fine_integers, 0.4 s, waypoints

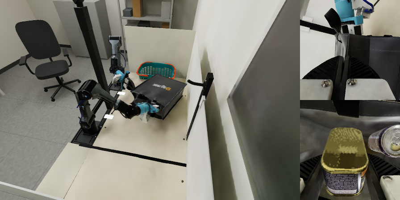R 402 -77 134, 44 78 -45, -90 38 -23, 52. L 221 7 192, 79 -58 -17, -31 -14 -94, 0. Camera 500 -743 839, -14 70 -70, 98 20 0
40221,-7651,13414,-12652,16413,4945,5186,22097,655,19234,-12373,17439,-17033,4

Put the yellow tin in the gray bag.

40103,-6771,12960,-12707,16368,4912,6728,22097,655,19235,-12359,17443,-17023,0
